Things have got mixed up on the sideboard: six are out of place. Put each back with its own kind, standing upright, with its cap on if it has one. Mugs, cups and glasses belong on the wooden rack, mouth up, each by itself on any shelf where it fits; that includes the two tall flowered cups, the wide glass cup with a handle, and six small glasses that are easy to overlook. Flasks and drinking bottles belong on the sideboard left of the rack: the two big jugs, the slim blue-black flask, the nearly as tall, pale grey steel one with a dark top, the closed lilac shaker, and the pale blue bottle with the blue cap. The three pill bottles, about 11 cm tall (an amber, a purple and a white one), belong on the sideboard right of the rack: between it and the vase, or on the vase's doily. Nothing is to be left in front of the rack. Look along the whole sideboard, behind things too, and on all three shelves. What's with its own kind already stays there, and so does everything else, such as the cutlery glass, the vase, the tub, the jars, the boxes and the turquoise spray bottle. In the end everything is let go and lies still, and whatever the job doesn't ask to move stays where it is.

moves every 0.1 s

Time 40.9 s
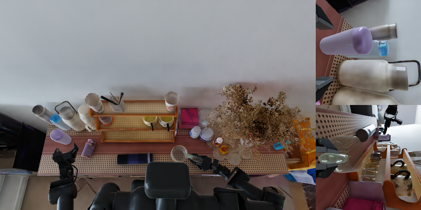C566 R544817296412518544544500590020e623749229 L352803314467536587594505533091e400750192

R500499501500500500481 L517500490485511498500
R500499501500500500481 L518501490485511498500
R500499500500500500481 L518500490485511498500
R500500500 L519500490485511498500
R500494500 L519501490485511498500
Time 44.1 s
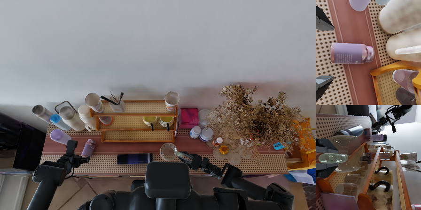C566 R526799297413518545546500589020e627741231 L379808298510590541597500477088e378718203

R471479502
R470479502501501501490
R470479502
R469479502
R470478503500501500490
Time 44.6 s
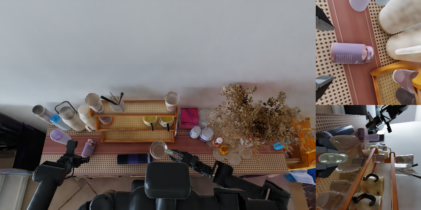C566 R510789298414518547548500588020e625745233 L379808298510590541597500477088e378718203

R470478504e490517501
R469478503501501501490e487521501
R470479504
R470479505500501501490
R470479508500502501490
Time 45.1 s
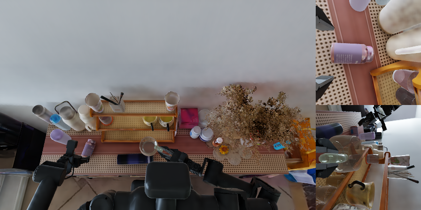C566 R496780301415519549550500587020e619754235 L379808298510590541597500477088e378718203

R470478508501502501490
R470480510501502501490
R470481511500503501490
R470483514500503501490
R469483515501503501490
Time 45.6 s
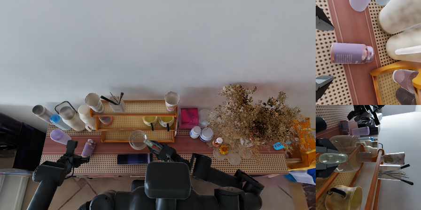C566 R481771308418518554555500583020e605767244 L379808298510590541597500477088e378718203

R471489519501505501490e461524512
R471493519500505500490e459522510
R473499522499507500490
R473500524499507500490
R473504524499507499490
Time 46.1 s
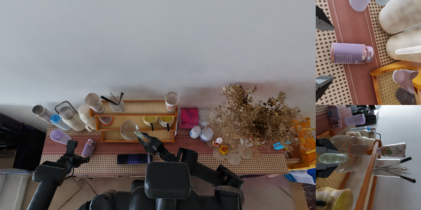C566 R468769320425519564565500576020e585776251 L379808298510590541597500477088e378718203

R474503525500508499490
R476503525500508500490
R478503525500508500490
R484503521500506500490
R487503516500504500490
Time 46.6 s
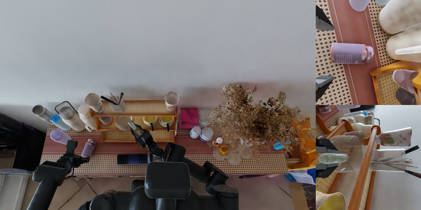C566 R458771333435519573575500567020e570779256 L379808298510590541597500477088e378718203

R492505513500504500490
R493506512501503500490e494497511
R494509510e499496512
R496511509501501499490
R498508505
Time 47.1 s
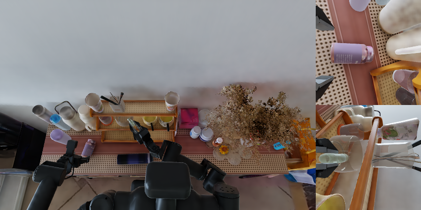C566 R456774338438518576578500563020e567778259 L379808298510590541597500477088e378718203

R498508502
R498508501e504497507
R499510501e505496508
R500507501
R500507501
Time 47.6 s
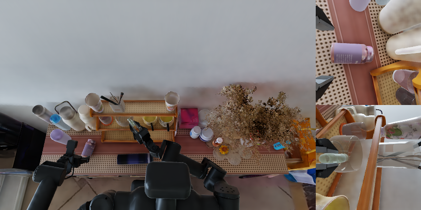C566 R456777339438518577578500563020e568777261 L379808298510590541597500477088e378718203

R499508500
R500509500
R500508499e505497506
R500506499500500500527e504496507
R500503500501500499527
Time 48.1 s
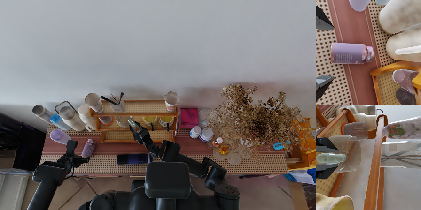C566 R456779339438517577578500563031e569776262 L379808298510590541597500477088e378718203

R500503500500500499522
R500505499499500499506
R500505499
R500505499
R500504499
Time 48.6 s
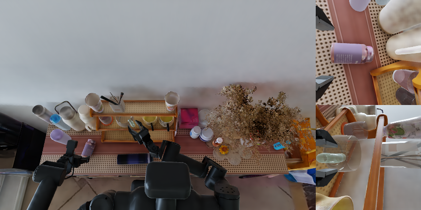C566 R456779339438517577578500563044e569776262 L379808298510590541597500477088e377718203

R500503499
hold
hold
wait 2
R507498491 L501508503
R515496482500499500500 L502516507500501500500
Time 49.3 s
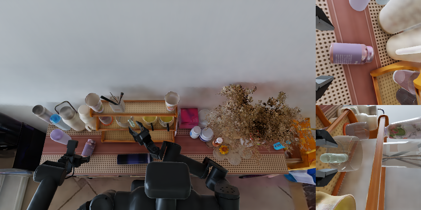C566 R457779338439518577578500562044e570776261 L379809298510590541597500477088e377718204

R514493472497495502500 L503523509
R511492468494493504500 L503525511499502499500
R505491468491490506521 L503524511
R500493469489488507521 L502522511
R502497475489490508533 L502518508
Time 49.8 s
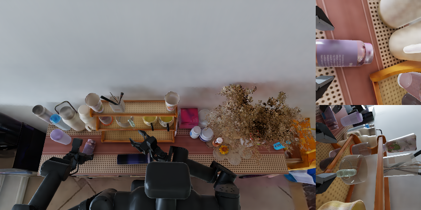C566 R459777320425521562566518573066e581776255 L380822303511591540597500474088e374721214

R505502479489491508523 L502513506
R509506486491495506520 L501506504501500500460
R512506492494498505510 L500502502501500500460
R512506494495500504505 L500501501500500500460
R512507496496501503500 L499500500500499500460
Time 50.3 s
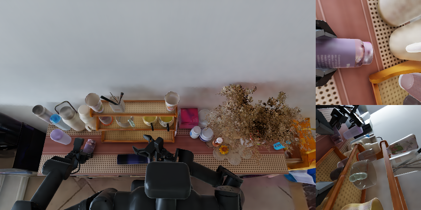C566 R464780314419521554558534574090e587776249 L381824305511591541597500474057e373722216

R512505497496501504500 L500500500500499500460
R513506498496501503500 L500500500500500500460
R513506499497501503500 L501495499500500500460
R512504499498502503500 L501491498
R509504500498502501500 L501492499
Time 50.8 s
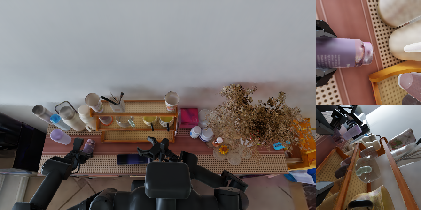C566 R469783313419520555557541571090e592775244 L381822304511591541597500474057e374721215

R504501500 L502493500501500499490
R501497501 L503493499502501499490
R500498501 L503493499
R501498501e498502496 L504493499501500499490
R501498501 L504492500502500499490
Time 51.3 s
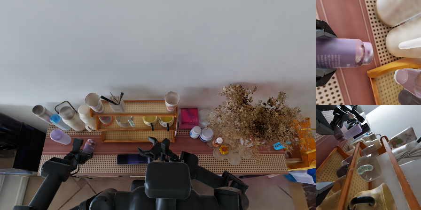C566 R470783313419520555558541570090e592775243 L382819304512590543596499474057e375721212

R500498500 L502494500
L501498500
hold
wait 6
R511505500497502502500 L510490500504502497490
R523509499495505505500 L520481500509504494490
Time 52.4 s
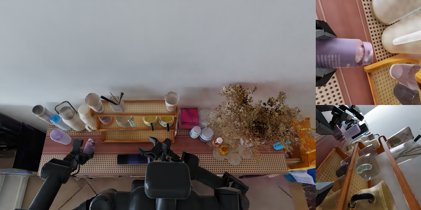C566 R473783313419518556558544568090e593775240 L386816304517587547596497471057e376721208

R532515499493507505500 L526479500511504494490
R533516499492508504500 L528482499511504494490
R533515500493508504500 L531483501510505493490
R532514499493508504500 L532486500509505493490
R526512499494506503500 L533487502509506494490
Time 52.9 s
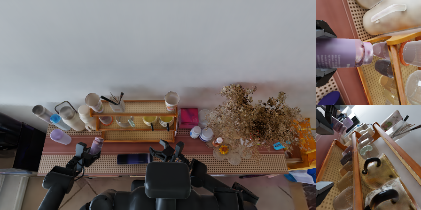C566 R487789312425518564561556556090e601771230 L399807305530575559593493463057e381721199

R520509499496505502500 L534489501509506495490
R516506500497504501500e504496486 L534490502508506495490
R514506499496504501500e504497487 L535491503507506495490
R514505500496504502500 L535491505508506496490
R515506500497503502500 L535492504508506496490
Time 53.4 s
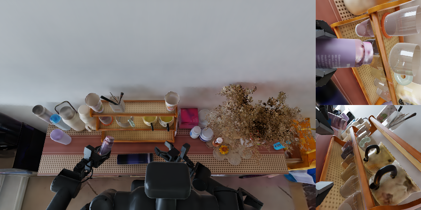C566 R496792312430519569563562547090e604769224 L418801306543561566587492451057e383724196

R515506500498503502500 L535494504507507495490
R515507500497504501500 L536495505507507496490
R509506499497503500500 L536497505507507496490
R504503500 L537497505506507496490
L536499506506507497490
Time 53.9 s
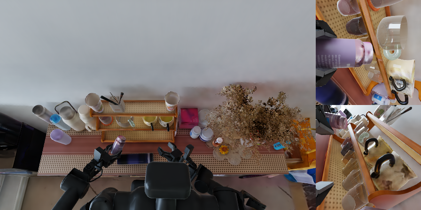C566 R500793312432520571564564543090e605767221 L436799307555550566579492440057e383729199

L536499506507507497490
L536501506506506497490e500519512
L535502506505506497490
L536500507505507497490
L535501507506507498490
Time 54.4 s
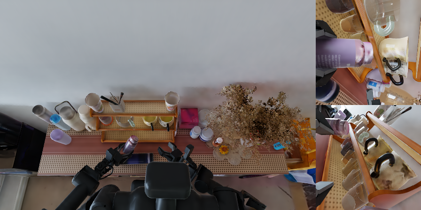C566 R500793312432520571564564542090e605767221 L452800308564542564572494431057e382737205

L535502507506506498490
L535502507505506497490
L536501508504506497490
L536501509504505497490
L536501509504505498490
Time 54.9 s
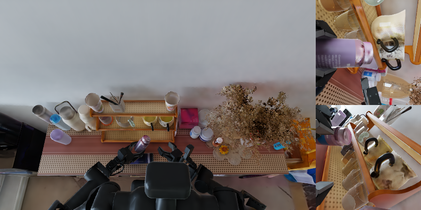C566 R500793312432520571564564542090e605767221 L470802310572534560565497424057e385748212

L536501508504505498490
L536500508504505497490
L536501507503504497490
L533500505502503498490
L530499503502503498490
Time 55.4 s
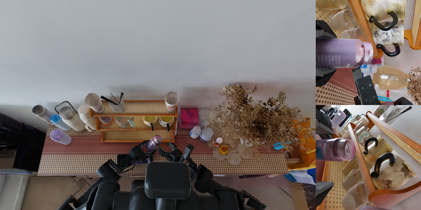C566 R500793312432520571564564542090e605767221 L488803312578529556559499419057e394761217

L523498501502503499490
L517499499
L514498498
L514497496501501499490
L509498497
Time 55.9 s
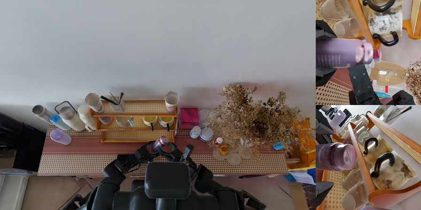C566 R500793312432520571564564542090e605767221 L497802310580526554556500417057e398765218

L507499497
L507499497
L508498496
L505498497
L504498497
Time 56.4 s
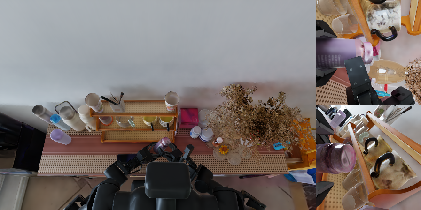C566 R500793312432520571564564542090e605767221 L500802309580526554556500417057e399766217

L505499496
L506499494
L506499495
L504499497
hold
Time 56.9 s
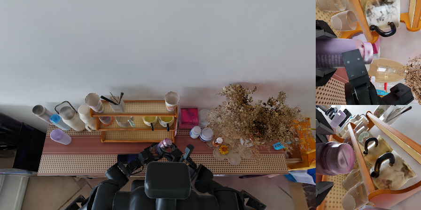C566 R500793312432520571564564542090e605767221 L502801307580526554556500417057e399766217

hold
hold
hold
R500500500500500500460
R500500500500500500460
R500500500500500500460
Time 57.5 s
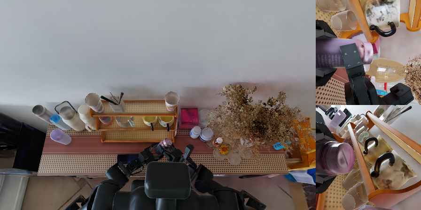C566 R500794312433520571564564542060e605767221 L502801307580526554556500417057e399766217

R499500500500500500460
R499499499501499500460
R499499499501499500460
R499500499500500500460
L500501499500501500532
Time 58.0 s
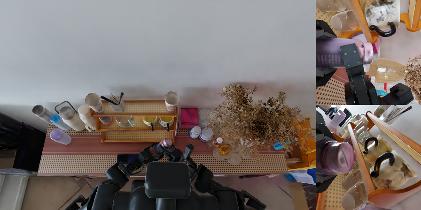C566 R501794312433520571564564543059e606767222 L502801307580526554556500417058e400766217

L500501499500501500532
L499500500500500500528
L499501501500500500510
hold
hold
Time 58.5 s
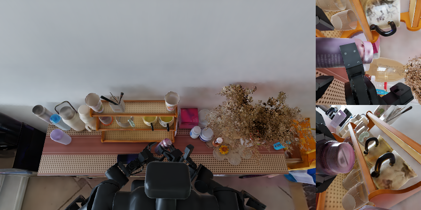C566 R500794312433520571564564542059e605767221 L502801307580526554556500417088e399766217

hold
hold
R503499501 L497499498
R506499502 L494498496
R508499503 L494499495
R508499504 L495499495
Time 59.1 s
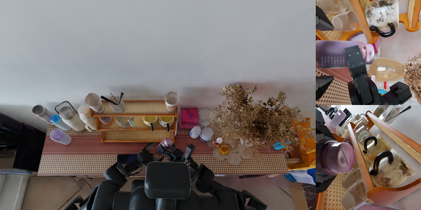C566 R502793312432520571564564542059e607766222 L500801306580526554555500417088e398764216

R508499504 L495499495
R508499504501501499490 L494499495501499501500
R506499502 L496500497
R503500501 L499500498
hold
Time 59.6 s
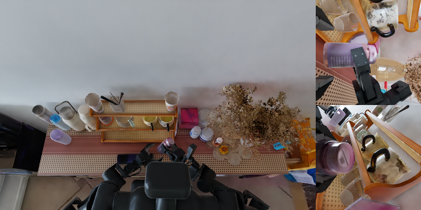C566 R504793313433520572565564542059e608765221 L498800305580526554556501417088e396762215

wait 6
R511503500502504495490 L496504493504502504500
R522505500503508490490 L492508486509503509500
R526506498503510488490 L490512481511504513500
R528506499504510487490 L491513478511505514500
R528507499503510487490 L491512479510505514500
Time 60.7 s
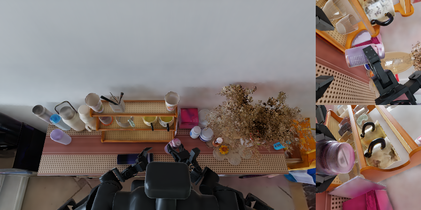C566 R517796313450528582582546534059e611761218 L494804298578530555548528417088e391756214

R528507499503511487490 L491512480510505515500
R527507500504511487490 L492511483509504516500
R526508500503511487490 L493511484508504516500
R524509504503511487490 L493509486506504517500
R522510507504512487490e489508490 L492509487505503518500
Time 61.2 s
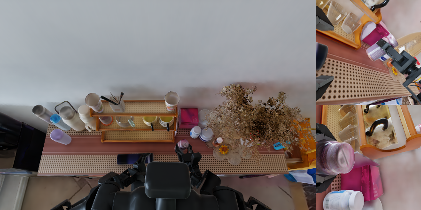C566 R531800314476532592596522517059e611761215 L488810292570543557530555422088e386750214

R518512514504513488490e481516492 L492506489503502517500
R515514519503513489490 L492507490501502518500
R509510520503510492490 L489505493499501518500
R504507519503507495490 L486503494497499517500
R502506516502506496490 L483501497494498517500
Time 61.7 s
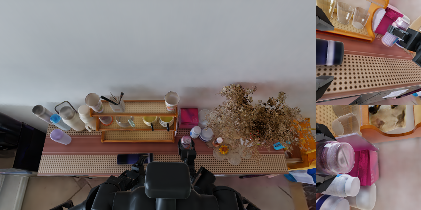C566 R537805323499529596600505500059e602768215 L480813288552565556508562422088e386749213

R500506513501505497490 L483499498491497516500
R499506512501504498490 L483495502490495514500
R499507512502504498490 L483495502490494512500
R499507511502503498490 L487495503491495510500
R499508510501503498490 L489496503492496508500
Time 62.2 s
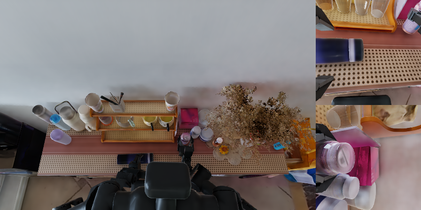C566 R538808328506527596600501494059e596773218 L470813288529583547500549413088e390756216

R499510507 L490496504493496507500e515519506
R498511504 L489497504493496508500e516518506
R499507501 L494499503496497504500
R499502500500501500518e495502497 L496498503497498503500
R499500500500501500518e495502497 L493499501495498505500
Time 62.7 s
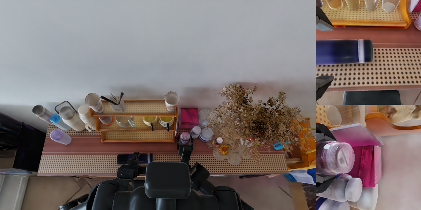C566 R538812330508526596600500491060e593775219 L465811289516591539500540408088e396763218

R499501499500500500516 L494498503495497504500
R500501499500500500505 L496499503497498502500
L496499503498498502500
L494499501496498504500
L494499502496498504500
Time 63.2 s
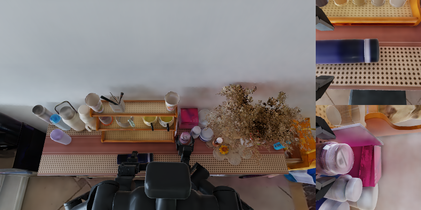C566 R538812330509526596600500491075e592775218 L462811290507594532501532405088e399767221

L495498503497498503500
L497499502
L500500502
hold
hold
R499498492 L500511504
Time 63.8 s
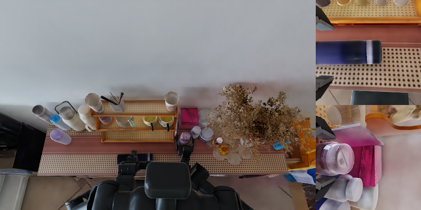C566 R538812330509526596600500491075e592775218 L461810290505595531501531405088e400768222

R499496484 L499521507500498500500
R498494478 L498526508
R498493477 L499528509
R498494479 L499523508
R499495482 L499517506
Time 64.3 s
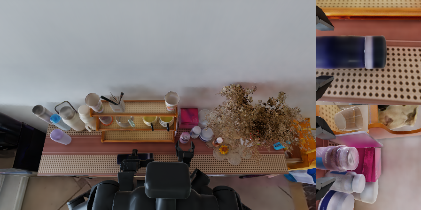C566 R537809320509526596600500491075e595772213 L461823294505595531503531405088e402769223

R500495485500498500500 L500508503500500500460
R501495487 L500502501500500500460e504502497
R502496488500498500500 L501500501500500500460e504502497
R502496487500497500500 L500501499500499500460
R503496488500496500500 L500501499500500500460
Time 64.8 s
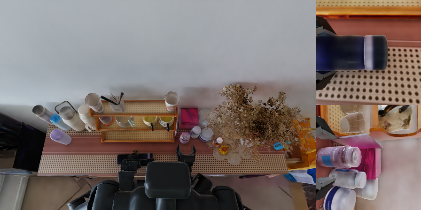C566 R538808313506526596600500494075e599768209 L461824295504595531503531405065e403770222

R504496488500496500500e510490491 L500501499500500500460
R505496489500496500500e510489491 L499495499
R506496490500497500500 L498490499
R504497494 L499490501
R501498498 L497492503502499499490
